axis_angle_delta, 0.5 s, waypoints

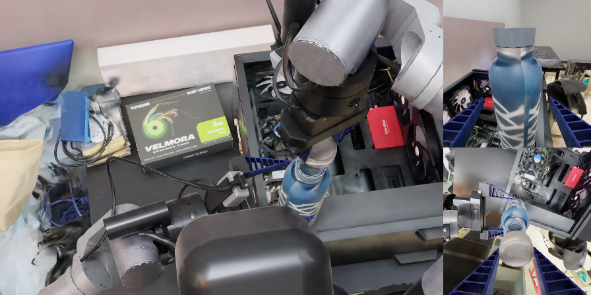R 279 -168 499, 0 0 -100, 34 -94 0, 51. L 276 -151 346, 18 -98 -4, -98 -18 0, 100. Camera -70 30 1332, 41 -7 -91, -16 -99 0

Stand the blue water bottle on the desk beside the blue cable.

right position: 0.0 0.0 0.0; rotation: -0.33 -0.93 -0.14 0.1; gripper: 1.0
left position: 0.4 -2.0 -0.2; rotation: 0.78 -0.50 -0.37 0.1; gripper: 10.1
